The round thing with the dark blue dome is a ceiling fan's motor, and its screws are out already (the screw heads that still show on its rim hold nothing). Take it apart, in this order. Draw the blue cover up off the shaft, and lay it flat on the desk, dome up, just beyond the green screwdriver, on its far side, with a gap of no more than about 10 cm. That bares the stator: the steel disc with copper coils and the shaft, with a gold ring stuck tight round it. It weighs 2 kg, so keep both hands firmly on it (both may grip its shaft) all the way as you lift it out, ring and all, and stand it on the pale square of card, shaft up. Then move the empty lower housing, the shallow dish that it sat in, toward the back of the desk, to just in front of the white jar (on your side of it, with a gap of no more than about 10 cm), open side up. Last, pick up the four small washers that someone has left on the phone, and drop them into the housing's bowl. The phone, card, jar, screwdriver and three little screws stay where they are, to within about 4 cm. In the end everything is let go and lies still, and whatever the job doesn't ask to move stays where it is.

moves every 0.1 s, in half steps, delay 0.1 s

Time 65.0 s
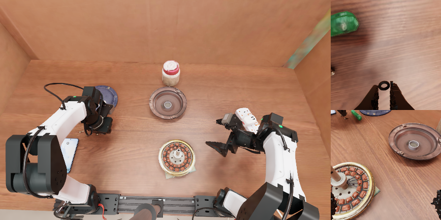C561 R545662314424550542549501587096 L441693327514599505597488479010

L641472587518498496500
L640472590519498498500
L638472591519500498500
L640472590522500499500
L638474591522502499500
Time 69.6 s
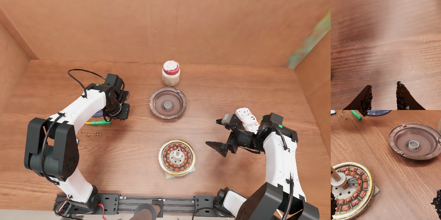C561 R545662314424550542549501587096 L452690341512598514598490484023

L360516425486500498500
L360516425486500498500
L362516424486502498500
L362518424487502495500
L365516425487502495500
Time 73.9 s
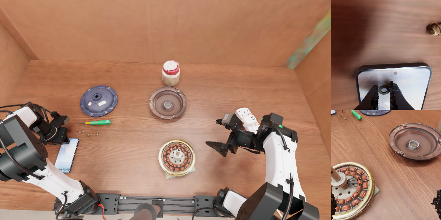C561 R545662314424550542548501587096 L389705316512599498599488497010

L513482500
L527448505
L534412513
L565402545511502506500
L590404573525506511500
L630432577524508504500
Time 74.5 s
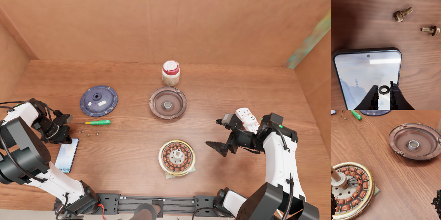C561 R545662314424550542548501587096 L397697316514599494599486496010

L652456569522504499500
L664476557515502495500
L667480553515498493500
L665478554516498493500
L665476554516496493500
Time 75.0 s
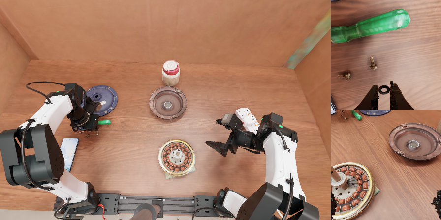C561 R545662314424550542548501587096 L427693329511599503598489482010

L663476553516496493500
L663476560516498493500
L662476567516498493500
L660478568515498495500
L660478568515498495500
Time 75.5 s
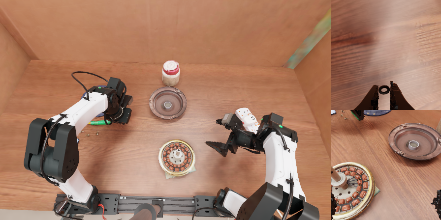C561 R545662314424550542548501587096 L461692339515598510596488474010

L661476569518500496500
L659478570518500496500
L659480568520502495500
L636500563516498497500
L613518556511496499500
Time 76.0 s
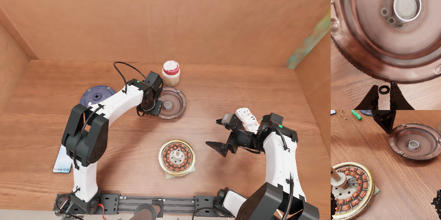C561 R545662314424550542548501587096 L493693351518597517594488467010

L578522546508494499500
L553516533506494499500
L534496522508494499500
L528480518509496496500
L524474513509498496500
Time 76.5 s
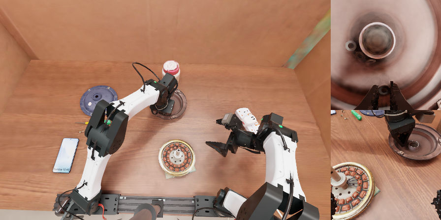C561 R545662314424550542548501587096 L503700356516597518594490468010

L523476512507498497500
L523476512507498497500
L523476512507498497500
L518484505
L510492502
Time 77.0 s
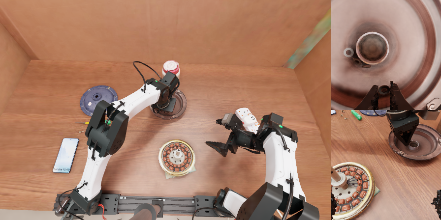C561 R545662314424550542548501587097 L506698358518596521594489469010

L503496501
hold
hold
hold
hold
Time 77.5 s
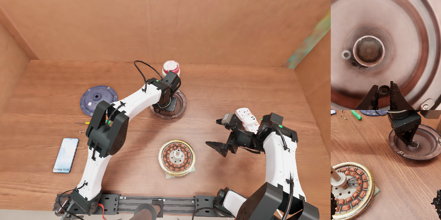C561 R545662314424550542548501587097 L507697358518596522594489469010

L500502500500502500514
L500502500500502500514
L500502500500502500508
hold
L500488500
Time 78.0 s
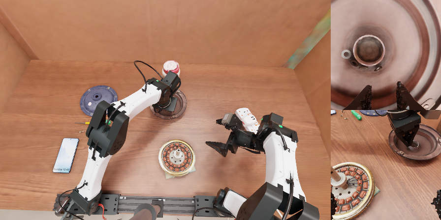C561 R545662314424550542548501587097 L506697358518596522595490469023

L500476500
L494440496503500501510
L490410492507500501510
L478390481518496505540
L469368475529494506536
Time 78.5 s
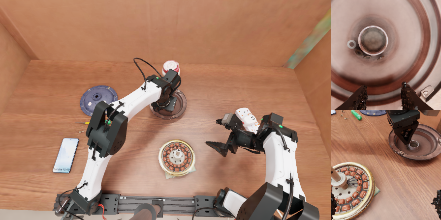C561 R545662314424550542548501587097 L504693356514597518595492469042

L471376474529492506529
L468412473521492508512
L472462482511492506506
L475492483503494507500
L483494486
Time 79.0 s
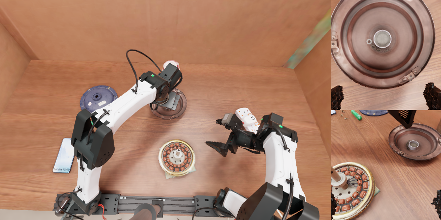C561 R545662314424550542548501587097 L502676354510594532596500470080

L489486490
L491486489
L491486489
L491484491
L495484494
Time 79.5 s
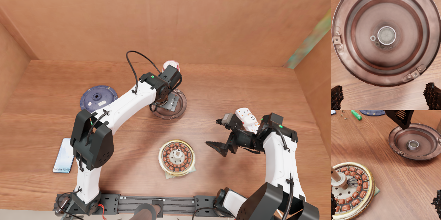C561 R545662314424550542548501587097 L500677353508594532596501472080

L498492496
hold
L499506498
hold
hold
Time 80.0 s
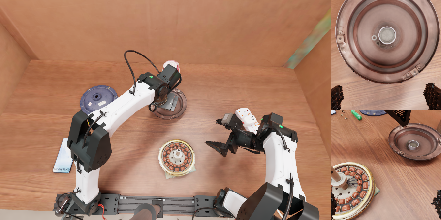C561 R545662314424550542548501587097 L500675352509594534596501472080

hold
hold
hold
hold
hold
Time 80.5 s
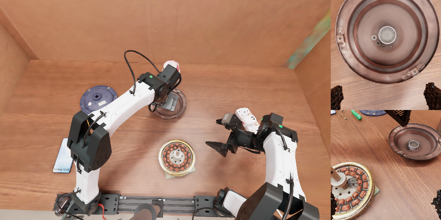C561 R545662314424550542548501587097 L500675352509594534596501472080

hold
hold
hold
hold
hold
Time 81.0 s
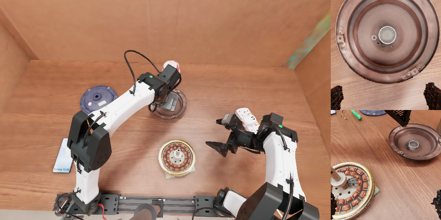C561 R545662314424550542548501587097 L500675352509594534596501472080

done
